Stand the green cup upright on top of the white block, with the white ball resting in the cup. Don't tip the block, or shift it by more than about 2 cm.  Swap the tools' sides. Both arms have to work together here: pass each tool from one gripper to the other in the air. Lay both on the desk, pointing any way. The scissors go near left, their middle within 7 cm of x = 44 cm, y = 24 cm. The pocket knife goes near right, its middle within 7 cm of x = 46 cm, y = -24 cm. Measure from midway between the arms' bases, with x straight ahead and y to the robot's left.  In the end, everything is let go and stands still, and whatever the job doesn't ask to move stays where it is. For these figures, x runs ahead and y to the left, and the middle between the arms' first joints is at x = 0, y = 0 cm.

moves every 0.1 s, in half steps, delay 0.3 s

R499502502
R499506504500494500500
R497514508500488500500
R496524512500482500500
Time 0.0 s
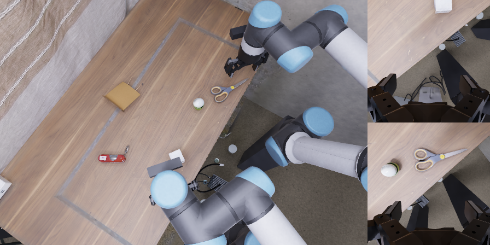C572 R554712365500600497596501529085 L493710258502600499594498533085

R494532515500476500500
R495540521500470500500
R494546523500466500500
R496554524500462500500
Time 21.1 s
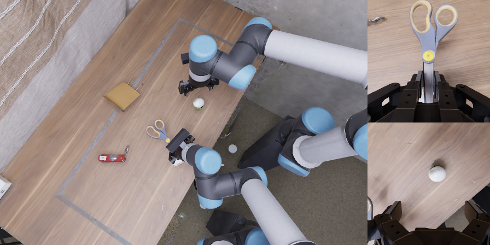C572 R514728353500600500597500526085 L485761297457585529555499584014

L477522414501468503490
L490510462502486501490
L497502491
hold
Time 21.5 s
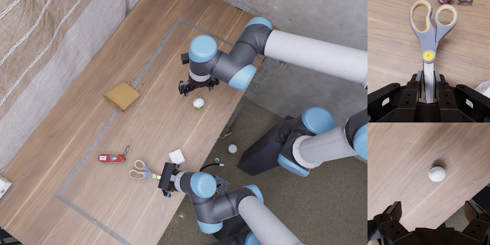C572 R514728353500600500597500526085 L477768271448584512523500597014

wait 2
L499512497
L499524497
L499534497
L501534498
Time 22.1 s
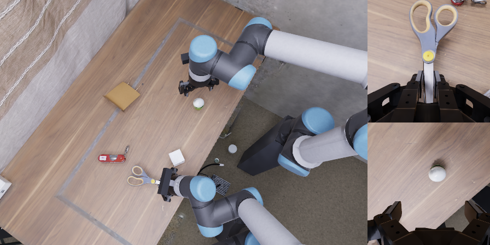C572 R514728353500600500597500526085 L476769270447584512521500598014

L501528498
L501524498
L500520500
L501520498
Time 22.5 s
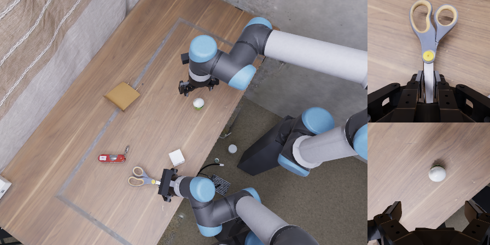C572 R514728353500600500597500526085 L476775270447584512521500598014

L499516497
L499512497
L501510498
L501506498
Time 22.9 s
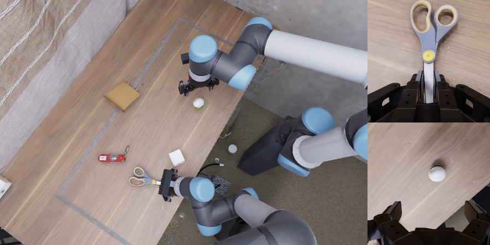C572 R514728353500600500597500526085 L476778270447584512521500598014

L501506498
L500502500499500502524
L500502500499500502524
L500500500500500500524
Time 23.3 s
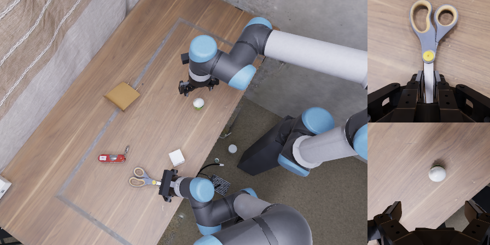C572 R514728353500600500597500526085 L476779270447584512521500598014

L501502498498500499513
hold
hold
hold
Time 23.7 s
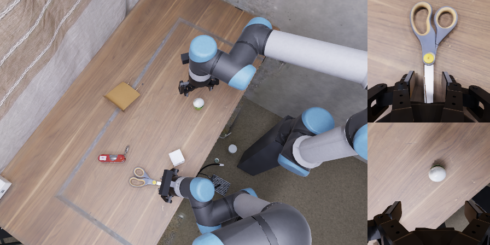C572 R514728353500600500597500526085 L476779270447584511521500598038

hold
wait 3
L500488500500500500540
L500476500500500500540
L499466502502500501540
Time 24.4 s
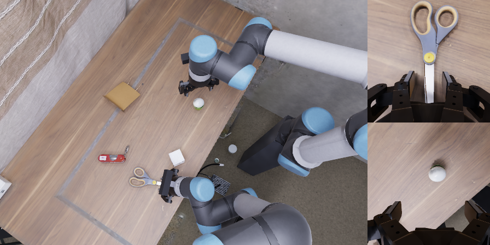C572 R514728353500600500597500526085 L476779270447584511521501598038

L499466502502500501531
L499466502500500500518
L502466501500500500505
L502466501
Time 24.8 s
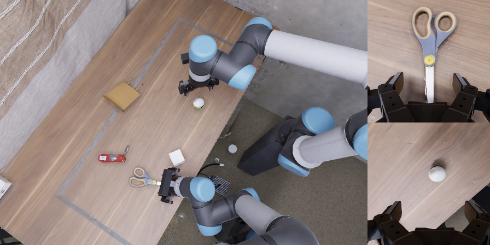C572 R514728353500600500597500526085 L476775269447584511521500598080

L500474500
L499486502
L500496500
hold
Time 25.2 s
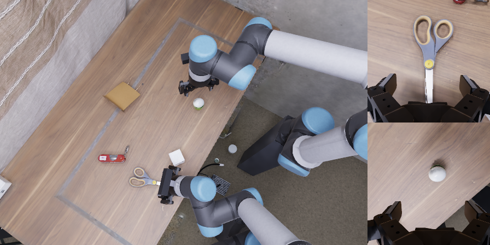C572 R514728353500600500597500526085 L476769270447584511521500598085

hold
hold
hold
L497500505499500497500
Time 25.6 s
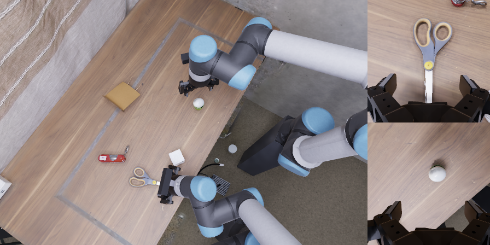C572 R514728353500600500597500526085 L476768270447584511521500598085

L489502516497498493500
L476502535495496489500
L462504551491494484500
L447506566492494480500
L434508571492492473500
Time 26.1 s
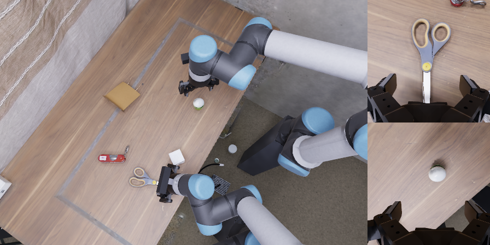C572 R514728353500600500597500526085 L475768273450586509520501598085

L419508571493490471500
L407506567493488468500
L399506559496488468500
L394506548497488466500
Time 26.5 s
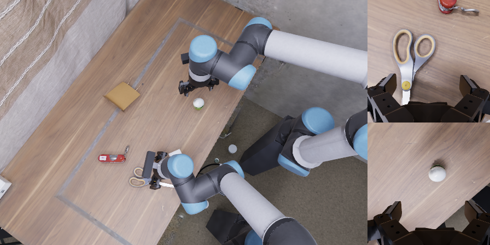C572 R514728353500600500597500526085 L463769285463593503516503599085

L393506535498488467500
L398506524502488470500
L408506514504488473500
L422506504503490478500
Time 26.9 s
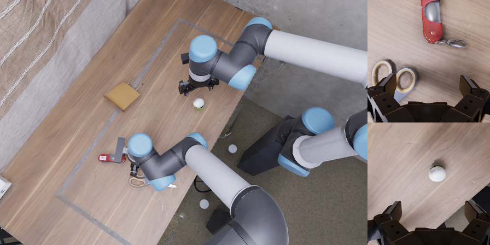C572 R514728353500600500597500526085 L444770295483599498509503600085

L440504500501492484500
L462504498501496488500
L484504499501498496500
L497504498
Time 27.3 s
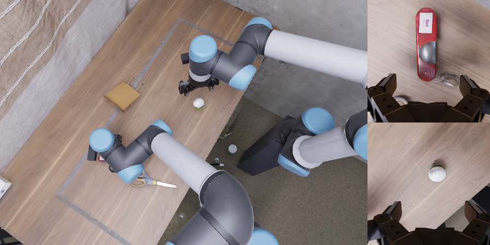C572 R514728353500600500597500526085 L429770297498600500503501600085

hold
hold
hold
L499512497501500498468
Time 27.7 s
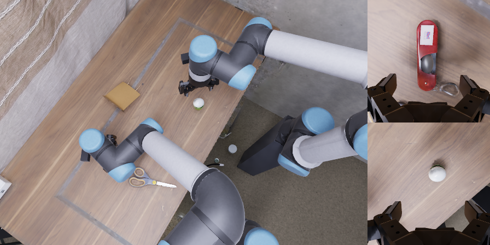C572 R514728353500600500597500526085 L427770297500600500502500600085

L499524497501500498468
L499534497500498500470
L501536496500498500486
L501528496
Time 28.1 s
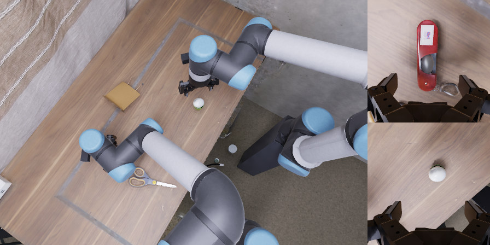C572 R514728353500600500597500526085 L427772297500600500502500600066

L501526498
L501526498
L501522498
L501518498
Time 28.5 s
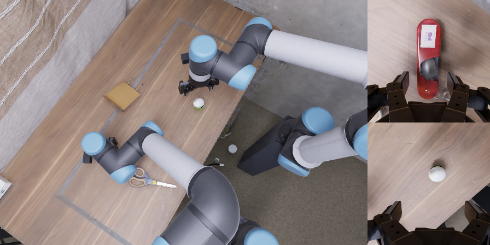C572 R514728353500600500597500526085 L427776297500600501501499600052

L501514498
L501512498498500499479
L501506498498500499479
L501502498498500499464
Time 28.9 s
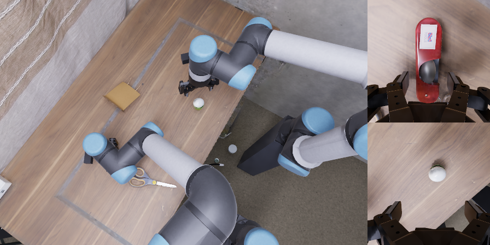C572 R514728353500600500597500526085 L427779297500600501501499600052

L500500500500500500480
L500500500500500500474
L500498500500500500475
L500498500500500500470
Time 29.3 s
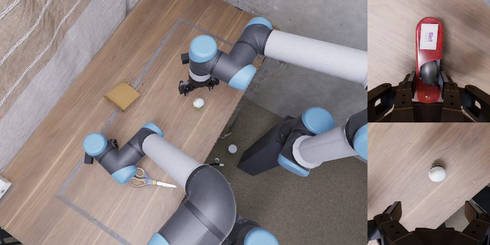C572 R514728353500600500597500526085 L427780297500600500501500600030

L500498500500500500470
L500498500500500500470
hold
hold
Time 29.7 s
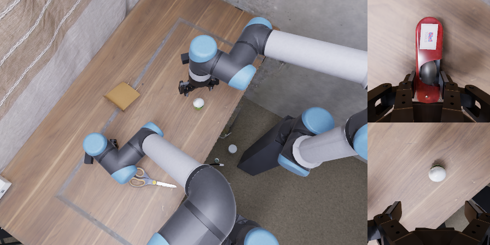C572 R514728353500600500597500526085 L427780297500600500501500600030

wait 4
L500486500
L500474500
L499466502
L499466502
L499466502
L499474502
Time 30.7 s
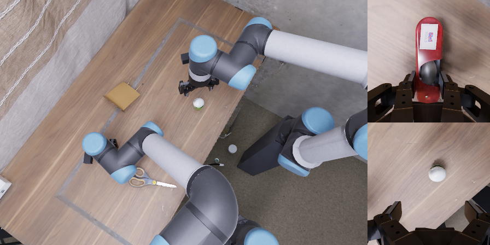C572 R514728353500600500597500526085 L427776297500600500501500600030

L499486502
L499496502
hold
hold
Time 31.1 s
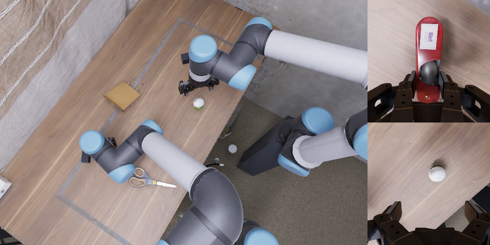C572 R514728353500600500597500526085 L427772297500600500501500600030

hold
L505496503500504500490
L523486509500514500490
L547472516500530500490
L573460521500546500490
L593452523500560500490
L611446523500568500490
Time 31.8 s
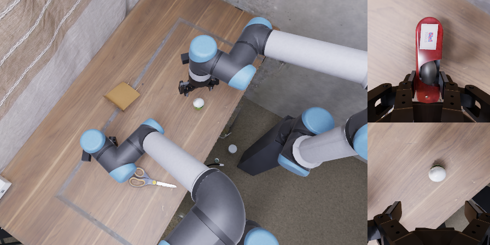C572 R514728353500600500597500526085 L431769298500600500509500600030

L622446517500574500490
L627448510500578500490
L627454503500580500490
L622460497500578500490
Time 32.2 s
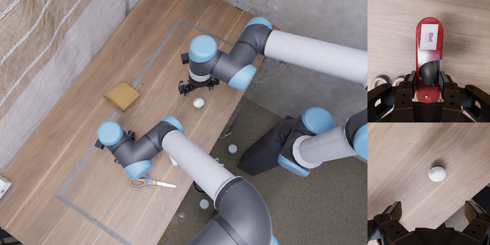C572 R514728353500600500597500526085 L449759302500600500548500588030

L613468488498574499490
L599476483498566499490
L583482482498556499490
L562488484500542500490
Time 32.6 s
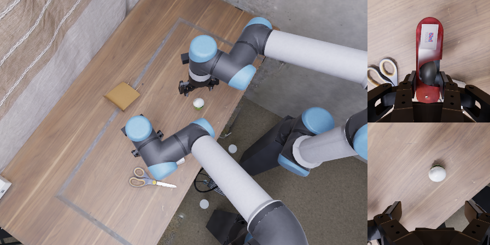C572 R514728353500600500597500526085 L472751302500600500584500554030

L538494490500526500490
L518500495500512500490
L507504497
L502504497
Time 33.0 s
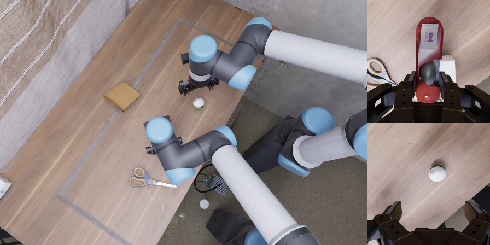C572 R514728353500600500597500526085 L484748300500600501596500527030

L502504497
L501504498
L501504498
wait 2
R483508486493500500500
R440524446472498495500
R389544394446496490500
R353556350427496483500
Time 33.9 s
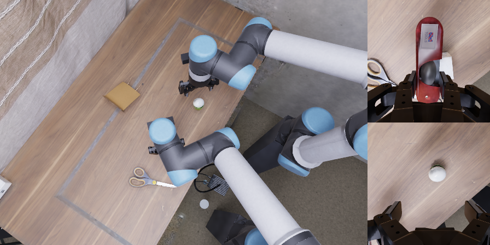C572 R514728353500600499597500526085 L484748299500600500597500526030

R352558334423500481500
R372552348434504479500
R415536395455504484500
R459516450480502491500
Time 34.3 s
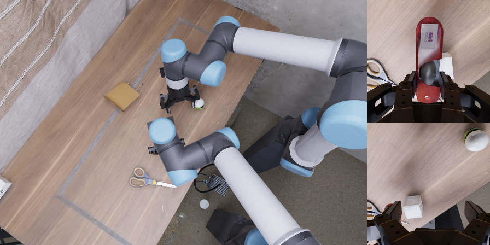C572 R491737330510591460596502527085 L484748299500600500597500526030

R490502486
R499498494
R499498494
R499498494
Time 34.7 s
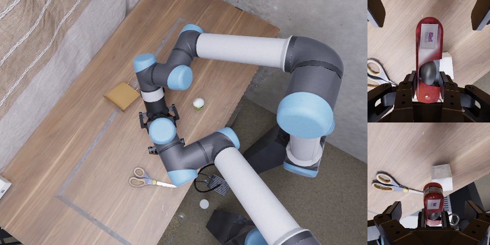C572 R480742317515581443597499524085 L484748299500600500597500526030

hold
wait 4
R503508495500500500468
R507518490500500500468
R508520488500500500468
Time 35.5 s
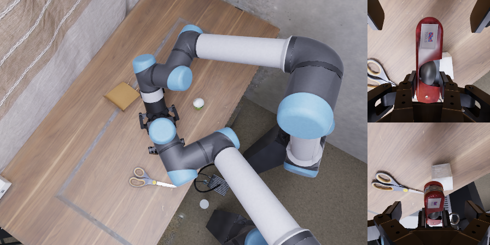C572 R480742317515581443597499525085 L484748299500600500597500526030

R506518487500500500484
R506516487
R505516489
R504514491
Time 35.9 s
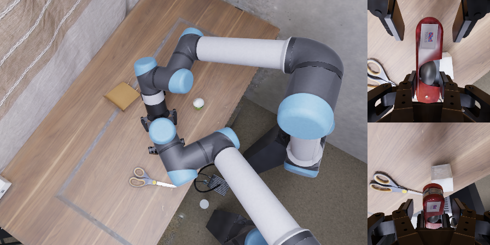C572 R481745315515581443597500525052 L484748299500600500597500526030

R503510492
R505510493
R503508495
R504508498
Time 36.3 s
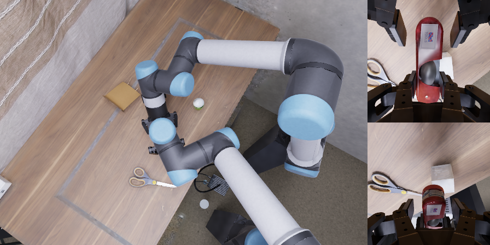C572 R481747313515581443597500525053 L484748299500600500597500526030

R504506498
R503506499
R503504499500500500460
R503504499500500500460
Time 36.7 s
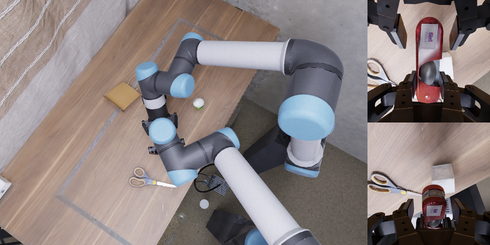C572 R481747313515581443597500525053 L484748299500600500597500526030

R500502500500500500460
R500500500500500500464
R500500500500500500470
R500500500500500500470
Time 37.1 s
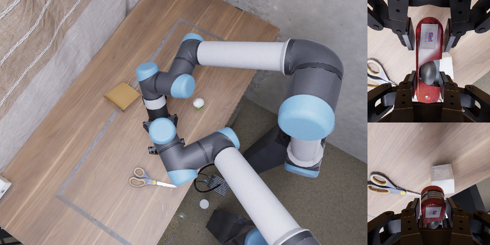C572 R482748313515581443597500525029 L484748299500600500597500526029

R500500500500500500470
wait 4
L500500500500500500518
L500500500500500500518
L500500500500500500518
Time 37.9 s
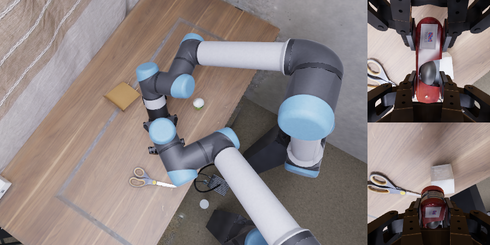C572 R482748313515581443597500525029 L484748299500600500597500526029

L500500500500500500510
hold
hold
hold
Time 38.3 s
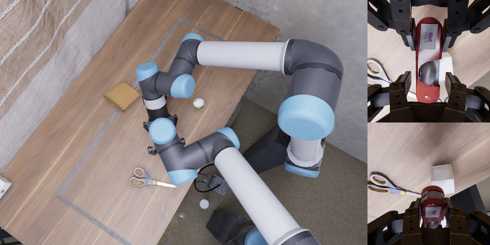C572 R482748313515581443597500525029 L484748299500600500597500526047

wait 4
L501492498500500500538
L502488497500500500538
L502484497500500500536
L501484498500500500522
L499484497500500500509
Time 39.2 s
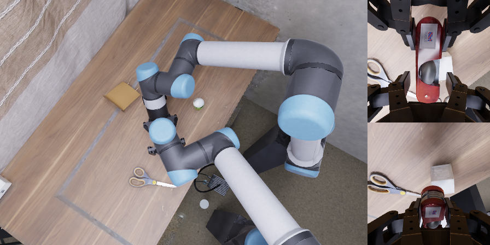C572 R482748313515581443597500525029 L485748299500600500597500526063

L499486497
L499486497
L498486499
L498488499
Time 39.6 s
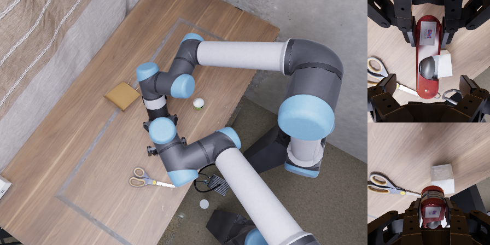C572 R482748313515581443597500525029 L485746299500600500597500525085

L498490499
L499490497
L499490497
L499490497
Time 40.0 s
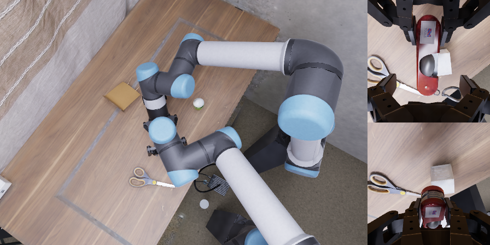C572 R482748313515581443597500525029 L485744298500600500597500525085

L498490499
L498490499
L498492499
L498492499
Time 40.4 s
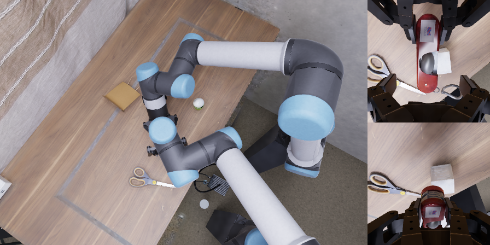C572 R482748313515581443597500525029 L485743298500600500597500525085

L498490499
L498490499
L499490497
L499492497
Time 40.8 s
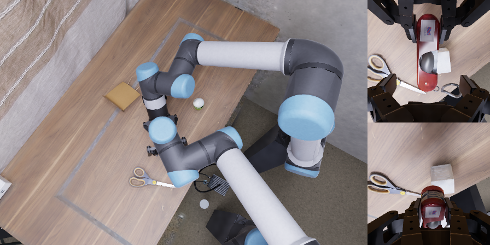C572 R482748313515581443597500525029 L485742298500600500597500525085

L498492499
L498494499
L498496499
L498496499
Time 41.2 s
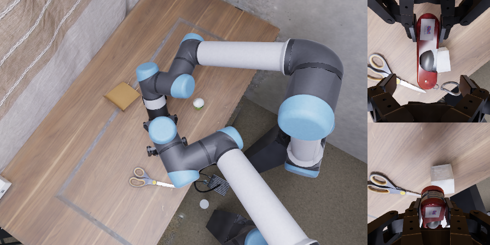C572 R482748313515581443597500525029 L485741298500600500597500525085

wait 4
R504502522
R515508581502500501490
R538516660503500502490
R567522726504500501490
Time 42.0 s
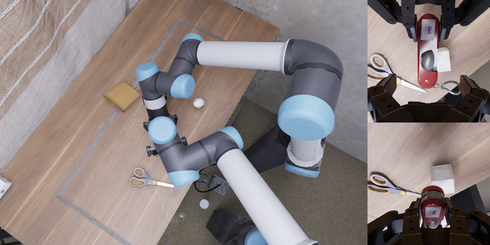C572 R482748313515581443597500525029 L485740298500600500597500526085

R604522761
R636520764
R657516745
R660510705498500499490
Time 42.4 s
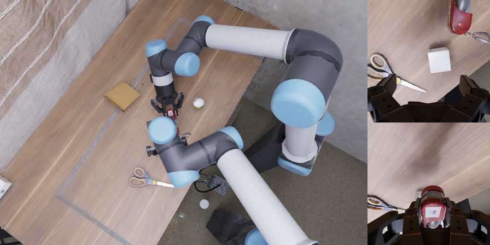C572 R492751349514582445597500525029 L485740298500600500597500526085

R639504654496500499490
R596502593
R545500541
R512500508
